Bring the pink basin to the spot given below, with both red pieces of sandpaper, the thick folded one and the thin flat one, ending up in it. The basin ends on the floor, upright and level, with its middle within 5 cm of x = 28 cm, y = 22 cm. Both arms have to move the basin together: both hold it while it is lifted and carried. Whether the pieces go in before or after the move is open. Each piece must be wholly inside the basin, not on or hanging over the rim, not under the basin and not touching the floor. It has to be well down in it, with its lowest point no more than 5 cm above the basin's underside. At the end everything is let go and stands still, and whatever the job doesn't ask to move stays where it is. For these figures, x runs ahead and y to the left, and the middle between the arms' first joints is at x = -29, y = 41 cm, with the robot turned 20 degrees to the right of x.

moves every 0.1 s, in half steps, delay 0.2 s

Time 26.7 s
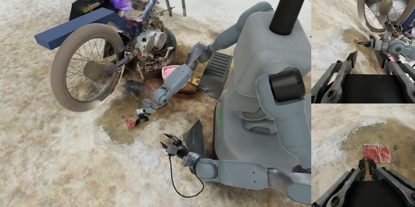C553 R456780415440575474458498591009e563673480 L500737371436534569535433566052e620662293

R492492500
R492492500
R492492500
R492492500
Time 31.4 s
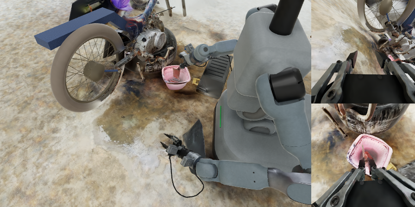C553 R536733509469585543579498561009e648669501 L500737371436534569535433566052e620662293

R511554519e507508484
R511554519500502498492
R505562526
R509552522
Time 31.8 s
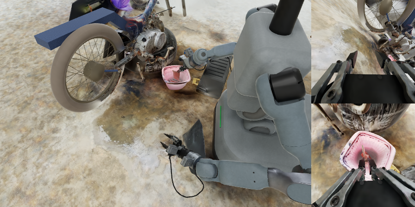C553 R537744514468584544579498561009e650669499 L500737371436534569535433566052e620662293

R507552520502502498492
R501560524
R507554516
R507552522502500500492
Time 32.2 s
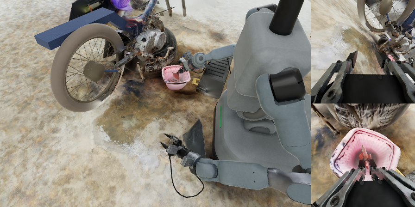C553 R537755518468584545580498560009e650670499 L500737371436534569535433566052e620662293

R501562524
R507552518e493514484
R507534512e495512484
R501526510
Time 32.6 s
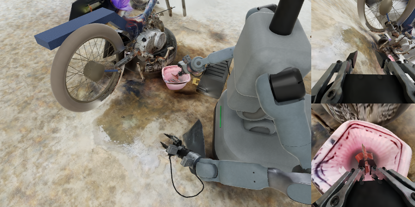C553 R537765523468583546580498560009e648671498 L500737371436534569535433566052e620662293

R503520512
R502514506
R500508502502500500520
R500504500502500500520
